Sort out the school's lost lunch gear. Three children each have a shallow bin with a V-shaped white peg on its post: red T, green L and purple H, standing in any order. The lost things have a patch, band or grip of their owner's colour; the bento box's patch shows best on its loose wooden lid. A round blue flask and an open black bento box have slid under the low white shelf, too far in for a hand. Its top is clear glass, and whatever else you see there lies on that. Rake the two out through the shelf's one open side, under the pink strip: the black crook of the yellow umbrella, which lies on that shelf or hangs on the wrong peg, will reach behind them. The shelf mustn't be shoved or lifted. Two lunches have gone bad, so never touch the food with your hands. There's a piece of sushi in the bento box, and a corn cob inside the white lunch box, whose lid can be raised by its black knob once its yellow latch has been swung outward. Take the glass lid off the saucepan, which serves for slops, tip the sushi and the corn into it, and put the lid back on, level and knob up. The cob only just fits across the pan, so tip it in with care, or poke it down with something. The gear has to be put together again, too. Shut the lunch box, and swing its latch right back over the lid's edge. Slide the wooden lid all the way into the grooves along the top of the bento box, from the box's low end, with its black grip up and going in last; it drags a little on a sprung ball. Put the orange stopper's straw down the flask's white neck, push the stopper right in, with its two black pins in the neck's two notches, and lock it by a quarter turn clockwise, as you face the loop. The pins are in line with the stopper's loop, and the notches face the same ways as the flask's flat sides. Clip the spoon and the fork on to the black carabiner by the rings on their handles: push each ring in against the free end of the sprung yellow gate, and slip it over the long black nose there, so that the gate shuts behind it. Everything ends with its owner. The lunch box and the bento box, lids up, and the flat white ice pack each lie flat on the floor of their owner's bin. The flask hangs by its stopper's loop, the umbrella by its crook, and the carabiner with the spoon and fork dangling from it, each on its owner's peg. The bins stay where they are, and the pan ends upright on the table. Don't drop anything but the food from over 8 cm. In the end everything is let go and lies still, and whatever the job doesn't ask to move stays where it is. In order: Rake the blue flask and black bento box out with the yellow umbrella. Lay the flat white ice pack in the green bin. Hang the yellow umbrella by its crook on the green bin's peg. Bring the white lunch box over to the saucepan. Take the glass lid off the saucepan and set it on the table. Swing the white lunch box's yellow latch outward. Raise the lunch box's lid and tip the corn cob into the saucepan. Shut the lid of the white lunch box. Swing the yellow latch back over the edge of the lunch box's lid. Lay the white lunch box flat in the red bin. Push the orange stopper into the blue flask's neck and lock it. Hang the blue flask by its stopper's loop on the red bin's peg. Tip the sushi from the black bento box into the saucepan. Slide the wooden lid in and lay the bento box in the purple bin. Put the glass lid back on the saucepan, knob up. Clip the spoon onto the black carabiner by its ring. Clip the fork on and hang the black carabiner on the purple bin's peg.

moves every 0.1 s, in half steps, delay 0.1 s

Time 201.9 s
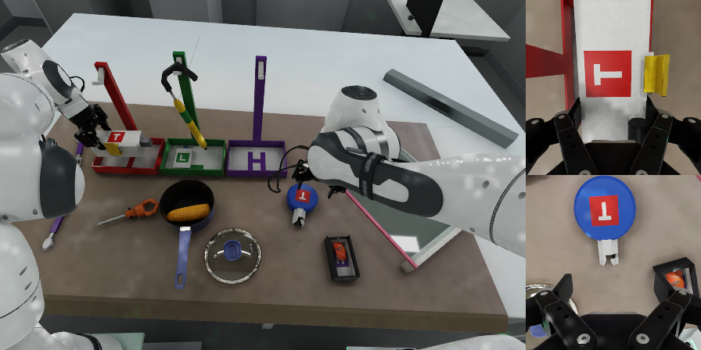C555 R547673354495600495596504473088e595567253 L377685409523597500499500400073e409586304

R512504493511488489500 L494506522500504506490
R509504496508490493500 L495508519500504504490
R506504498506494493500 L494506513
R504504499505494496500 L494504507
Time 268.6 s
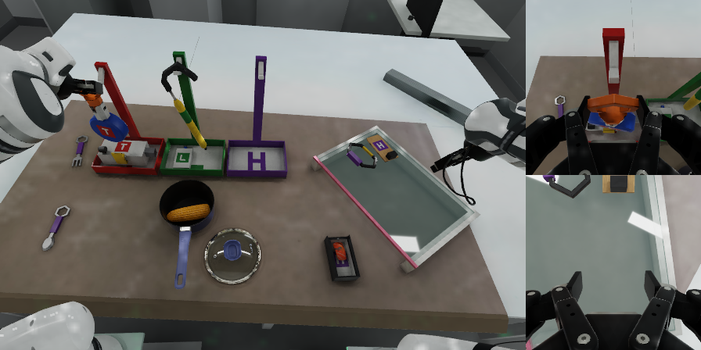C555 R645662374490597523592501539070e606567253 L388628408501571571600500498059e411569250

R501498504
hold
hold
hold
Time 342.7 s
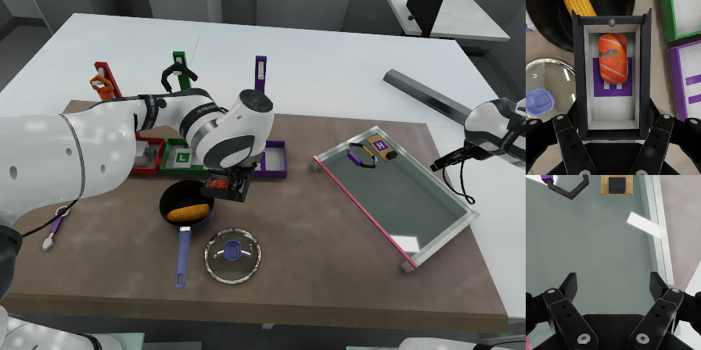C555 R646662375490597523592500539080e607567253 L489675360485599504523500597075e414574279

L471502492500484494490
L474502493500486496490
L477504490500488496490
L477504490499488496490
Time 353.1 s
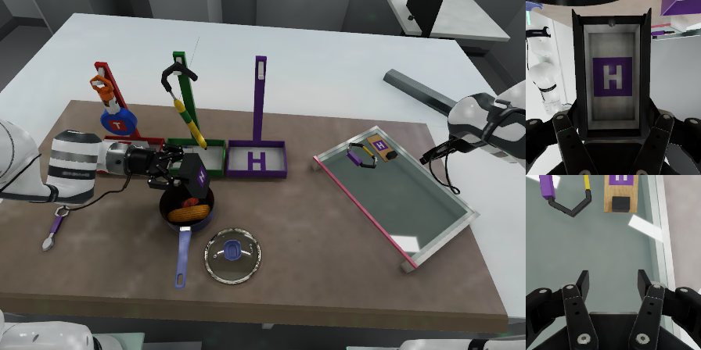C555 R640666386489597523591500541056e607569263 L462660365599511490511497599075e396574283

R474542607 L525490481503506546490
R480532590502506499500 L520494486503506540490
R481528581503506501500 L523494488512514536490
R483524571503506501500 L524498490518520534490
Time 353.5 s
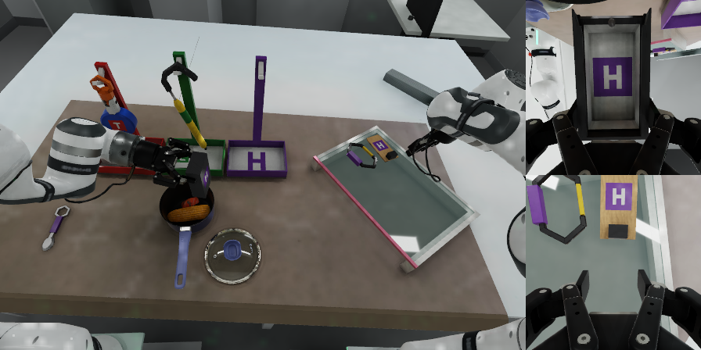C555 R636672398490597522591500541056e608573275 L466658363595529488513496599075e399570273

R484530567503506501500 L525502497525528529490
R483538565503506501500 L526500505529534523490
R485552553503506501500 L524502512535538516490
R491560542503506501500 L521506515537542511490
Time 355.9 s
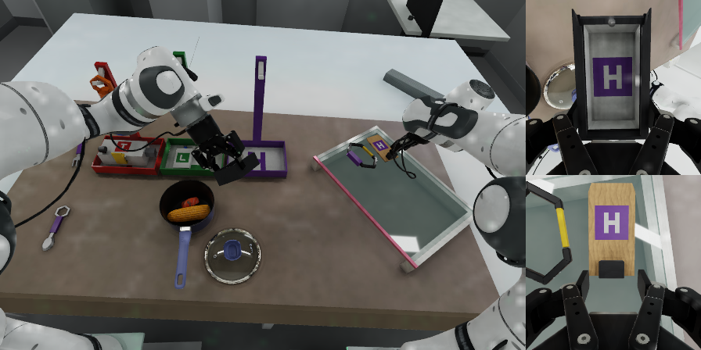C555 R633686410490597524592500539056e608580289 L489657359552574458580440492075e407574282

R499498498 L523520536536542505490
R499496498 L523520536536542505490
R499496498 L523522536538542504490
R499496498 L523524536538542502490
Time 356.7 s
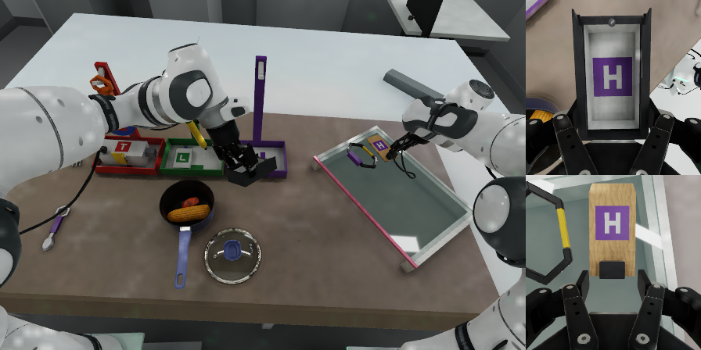C555 R633686410490597524592500539056e608580288 L497660361537588469566452442075e411574282

L523558532536542505490
L521572530536542505490
L520588529538542502490
L519600527538544502490
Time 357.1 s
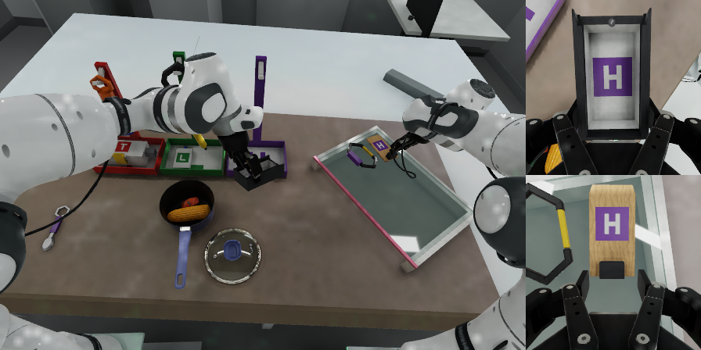C555 R633686410490597524592500539056e608580288 L501666362531592478552464423075e413575282

L519606525538544504490
L520606524538542504490
L522604523538542502490
L524602523538542502490
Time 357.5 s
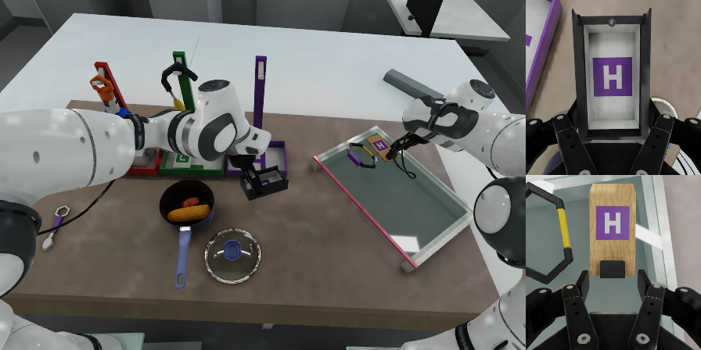C555 R633686410490597524592500539056e608580288 L504680363528595489535479409075e415576284

L522602523536542503490
L522598523533538502490
L517574521524528501490
L513564521515518500490
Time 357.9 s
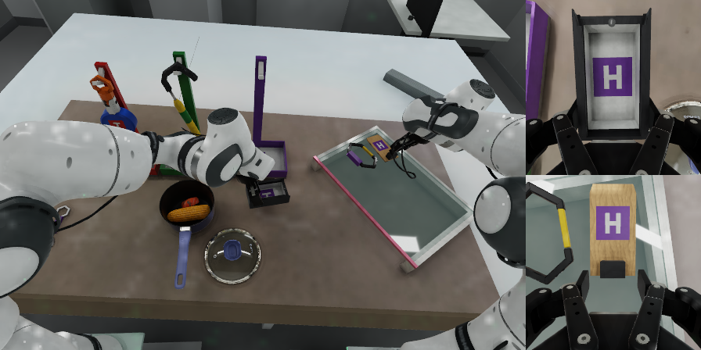C555 R633686410490597524592500539056e608580288 L507694364526596499517494402075e418578287

L508554520510512503490
L509540522507508501490
L508538520507506501490
L508536520506504500490
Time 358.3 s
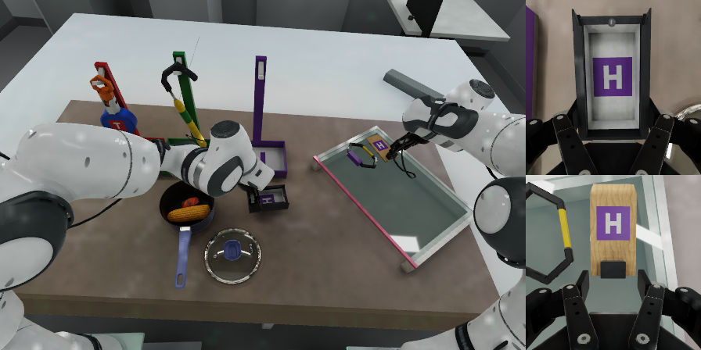C555 R633686410490597524592500539056e608580288 L507701364526597501513497401075e419580290

L508536520506504500490
L507532519504504500490
L508530520504504500490
L508528520504504500490
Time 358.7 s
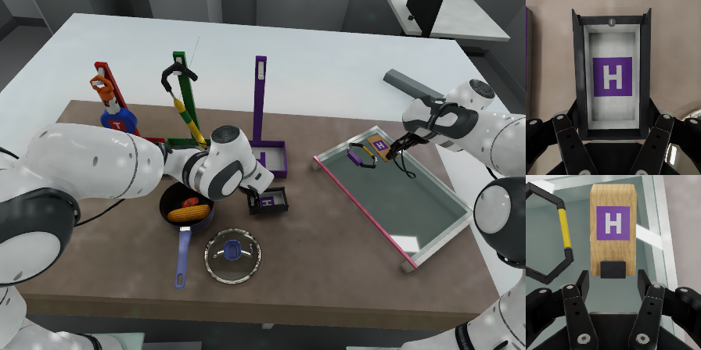C555 R633686410490597524592500539056e608580288 L508705364526597501513498401075e420581292

L508528520506504500490
L508526520506504500490
L508524520504504500490
L506522519504504500490
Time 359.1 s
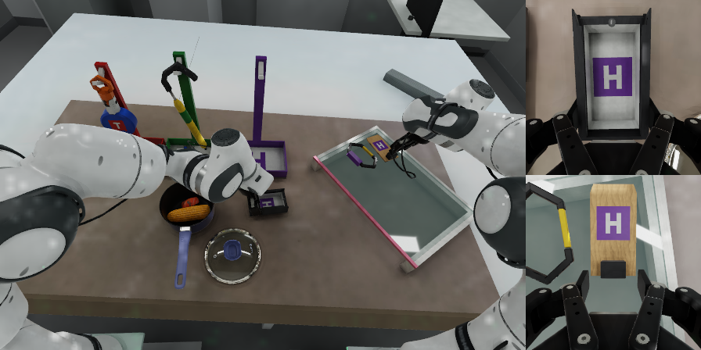C555 R633686410490597524592500539056e608580288 L508708364526596501512498401075e420582293

L506518521505504502490e514512514
L506514521507504501490e513512512
L508512520506504500490
L510508520504504500490
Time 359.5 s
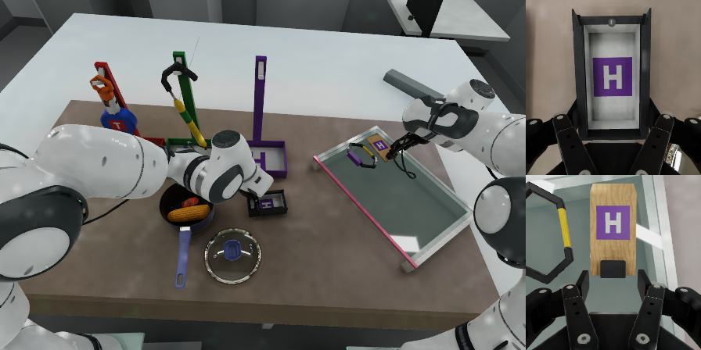C555 R633686410490597524592500539056e608580288 L508709364526597501512498401075e421582294

L508508520
L506508521
L508508520
L509508518
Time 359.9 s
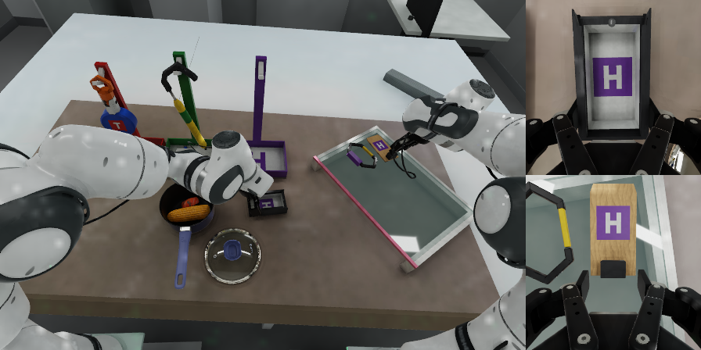C555 R633686410490597524592500539056e608580288 L507709364525597502512499401075e421583294

L510504513
L507502508
L504502505
hold
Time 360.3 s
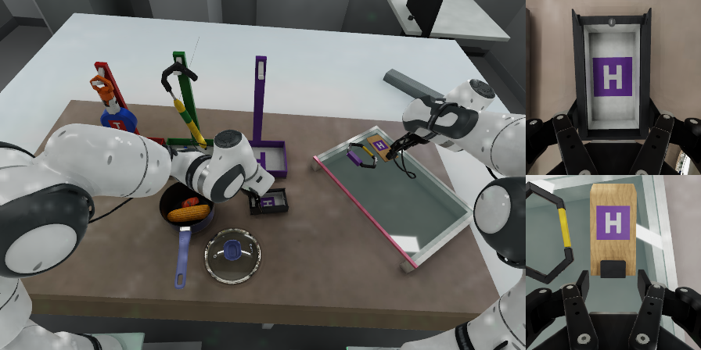C555 R633686410490597524592500539056e608580288 L509710366526597503511500401075e422584295

hold
L497502497
L497502497
L497502497
L497502497
L497502497
L497502497
L497502497
L497502497
L497502497
L497502497
L497502497
L497502497
R499510503 L497502497
R497518503 L497502497
R496528506 L497502497
R495534509 L497502497
R496530512 L497502497
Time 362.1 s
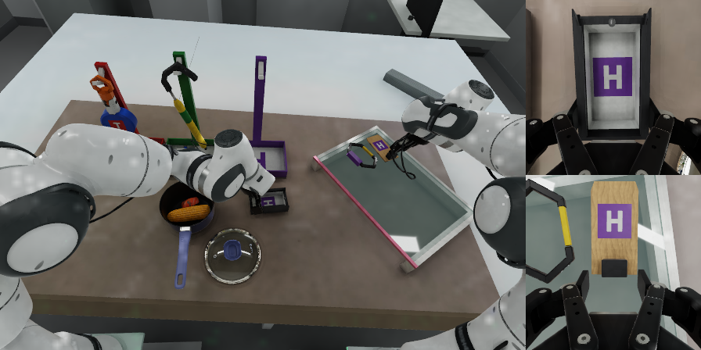C555 R632687409490597523592500539056e608580288 L509710367526597503510500401075e422584296

R499532518 L497502497
R499532520 L497502497
R498532522 L497502497
R498534522 L497502497
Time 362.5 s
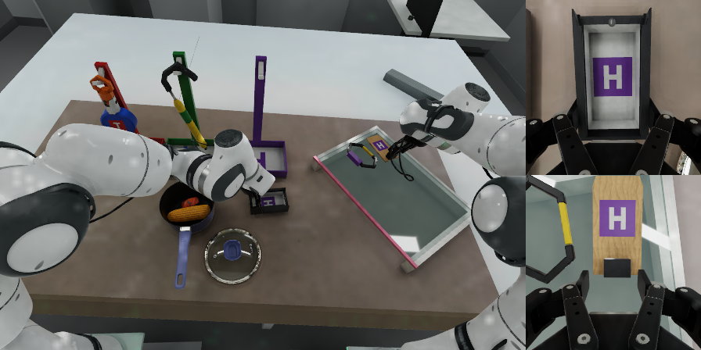C555 R632689409490597522592500540056e608580289 L509710367526597503510500401075e422584296

R496534523 L497502497
R496530523 L497502497
R496526523 L497502497
R497520520 L497502497
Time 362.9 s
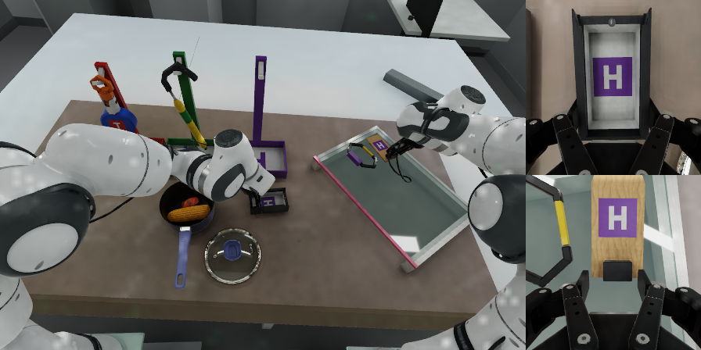C555 R632692409490597522592500540056e608581290 L509710367526597503510500401075e422584296

R497516520 L497502497
R497514520 L497502497
R497512520 L497502497
R499512518 L497502497
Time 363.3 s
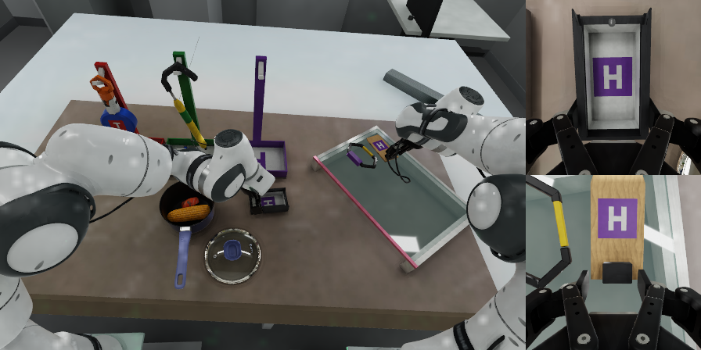C555 R632693410491597522592499540056e608582291 L509710367526597503510500401075e422584296

R500510515 L497502497
R500504511 L499502496
R499498509 L499502496
R500496506 L499502496
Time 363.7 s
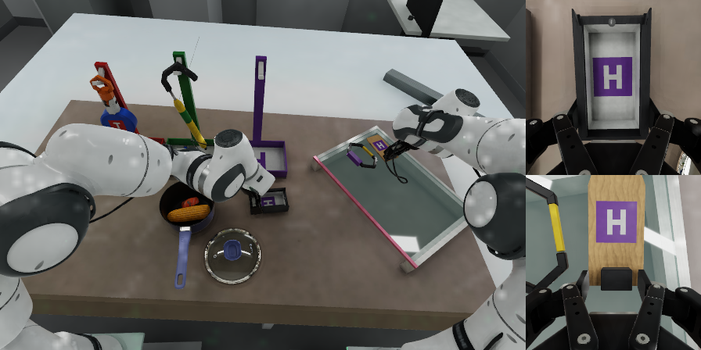C555 R631695411491597523592499539056e608582292 L509710367526597503510500401075e422584296

R500496504 L499502496
L497502497
L499502496
L499502496
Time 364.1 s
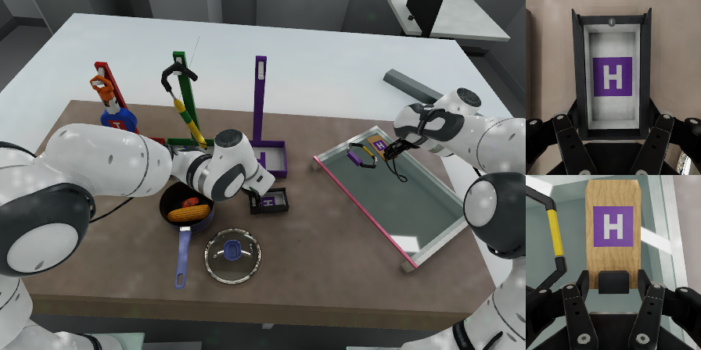C555 R632694412491597524592499538056e608583293 L509710367526597503510500401075e422584296

L499502496
L499502496
L499502496
L499502496
R501498497498500501460 L499502496
R501498497498500501460 L499502496
R502498499500500500460 L499502496
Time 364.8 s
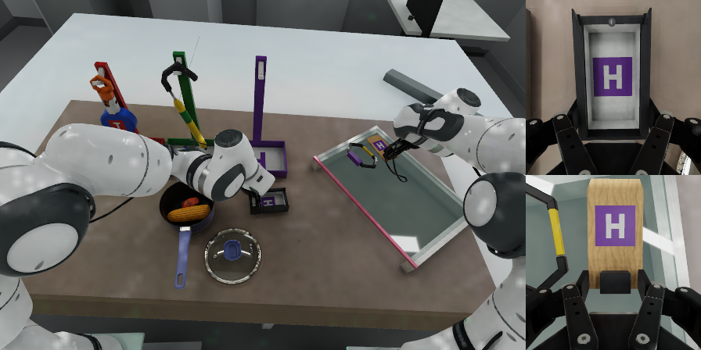C555 R631695412490597524592500539049e608583293 L509710367526597503510500401075e422584296

R502498499500500500460 L499502496
R500500500500500500468 L499502496
R500500500500500500468
R500500500500500500468
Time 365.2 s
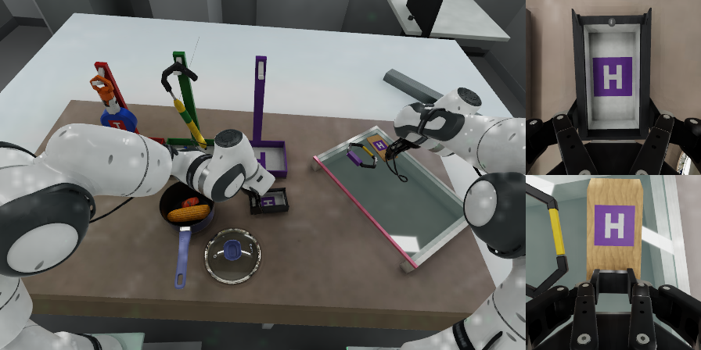C555 R631694412490597523592500539032e608583293 L509710367526597503510500401075e422584296

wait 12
R500474500
R499446498
R488428492500494500490
R477418481500488500490
R457422463499478498490
R439428451499468498490
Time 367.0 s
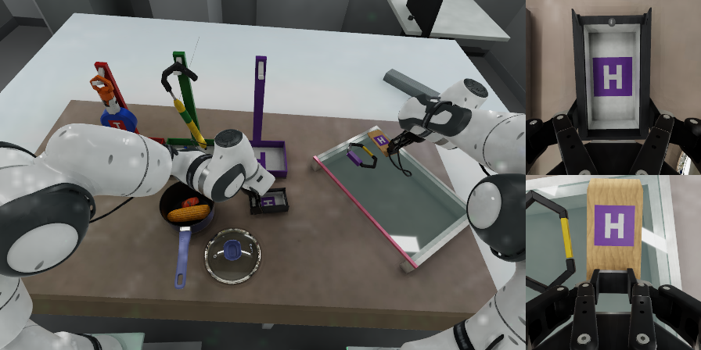C555 R630687413488596523591501542032e608581291 L509710367526597503510500401075e422584296

R445450453500472496490
R438460443500468496490
R433466434500464496490
R442474437499468496490
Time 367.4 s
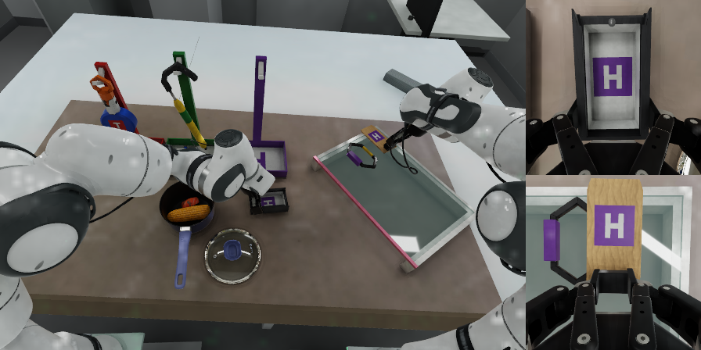C555 R621679410484596522583501556032e606578285 L509710367526597503510500401075e422584296

R436474433499466496490
R431476429500462496490
R442482437500468496490
R436488433500466496490
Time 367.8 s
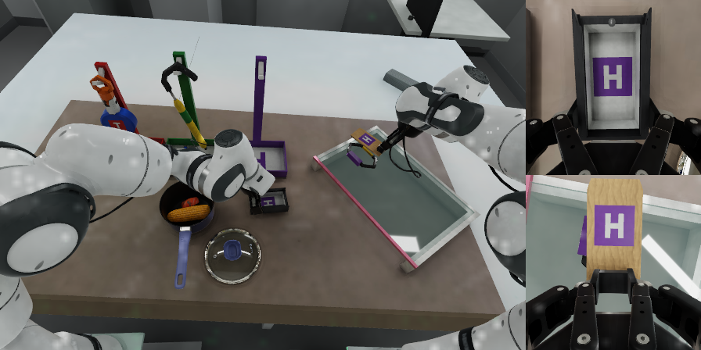C555 R612676404480596518571501570032e605575280 L509710367526597503510500401075e422584296

R431492429500462496490
R445494438499470498490
R437494435499466498490
R434494432501464497490
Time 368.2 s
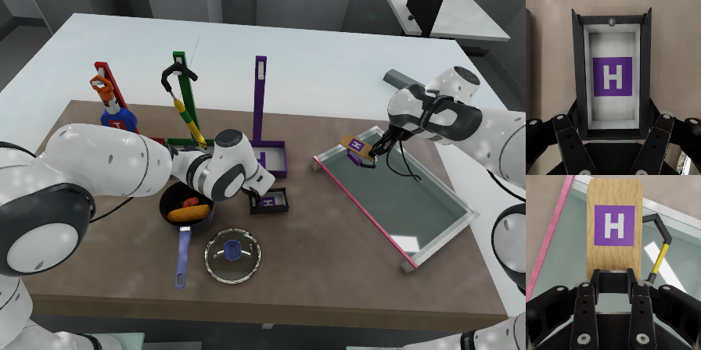C555 R603675398478596514558501582032e603573276 L509710367526597503510500401075e422584296

R444494441501470497490
R436496437502468499490
R431496431502464499490
R446496440502470499490
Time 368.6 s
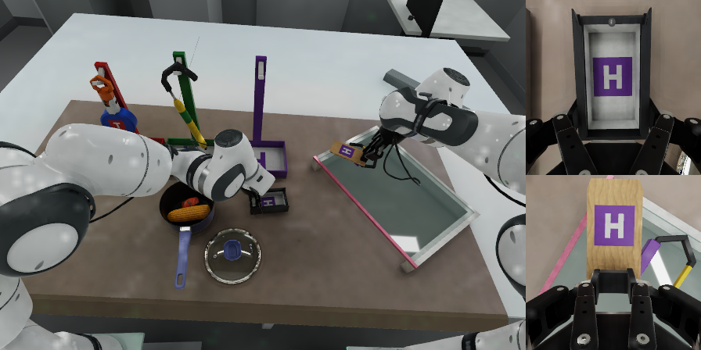C555 R594675393476596510542501591032e602572273 L509710367526597503510500401075e422584296

R440504436502468499490
R435510434501464497490
R446512440499470498490
R441522438499468498490
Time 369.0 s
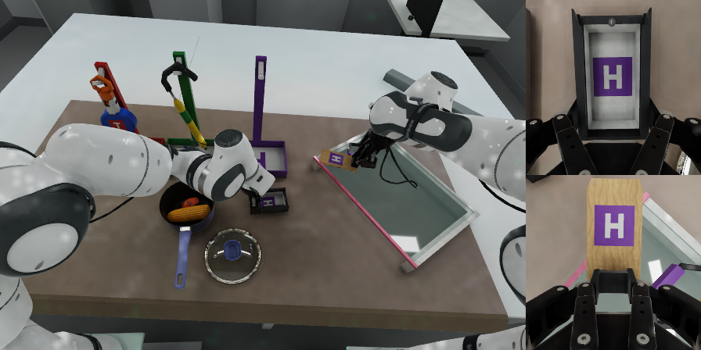C555 R584676387474596506525501597032e600571271 L509710367526597503510500401075e422584296

R441530438502466499490
R448530441502470499490
R447540442502470499490
R445546444504470499490
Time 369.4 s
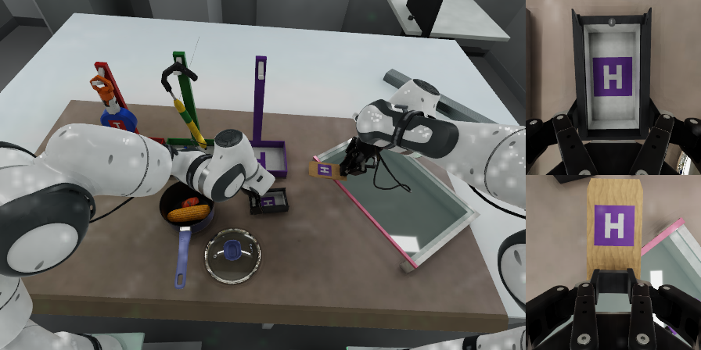C555 R575681381473596500508502600032e599571271 L509710367526597503510500401075e422584296

R453542452504474499490
R460546458506478498490
R467548466506480498490
R477538475504486499490
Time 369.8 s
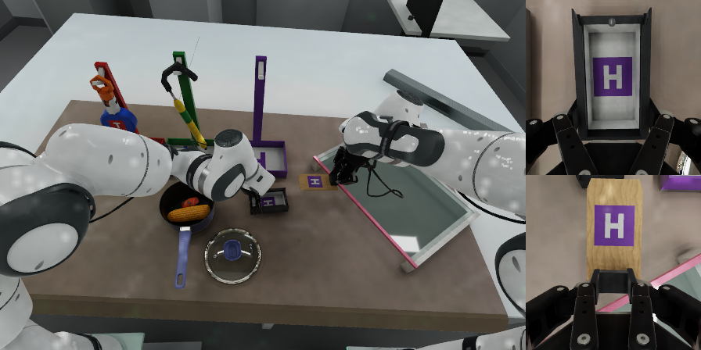C555 R568687375473596497494502600032e598571271 L509710367526597503510500401075e422584296

R487542484504492499490
R494542490
R499542492
R499538492
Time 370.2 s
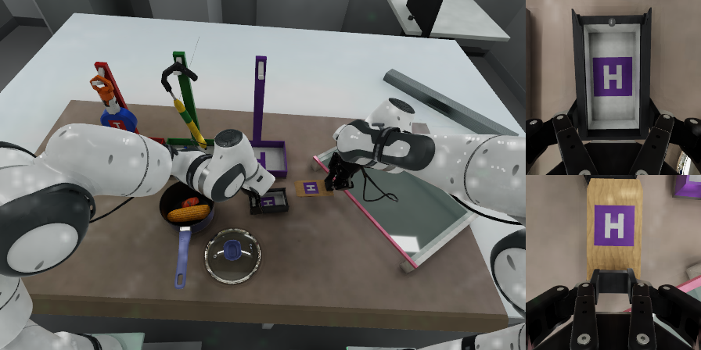C555 R566692373473596496489501599032e597571272 L509710367526597503510500401075e422584296

R499532492
R497528493
R497526493
R497526493
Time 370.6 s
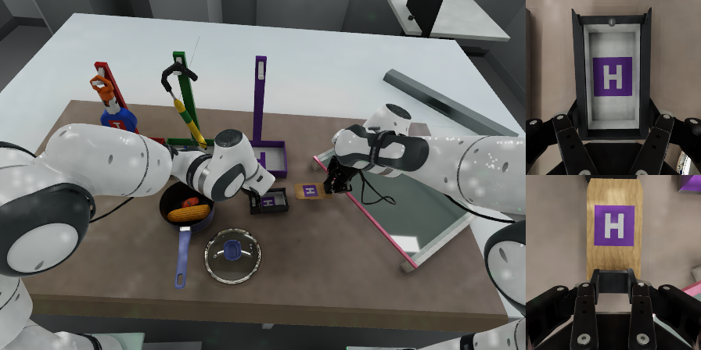C555 R566696373473596496489502599032e597572274 L509710367526597503510500401075e422584296

R497524493
R497522493
R497518493
R497512493
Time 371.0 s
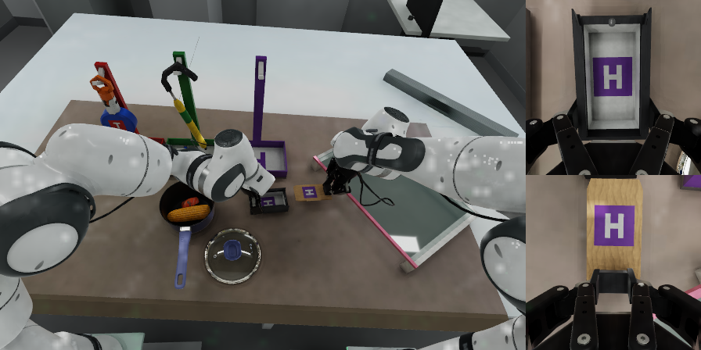C555 R566698373473596496489502599032e597573276 L509710367526597503510500401075e422584296

R496508491
R496506491
R496506491
R498506490
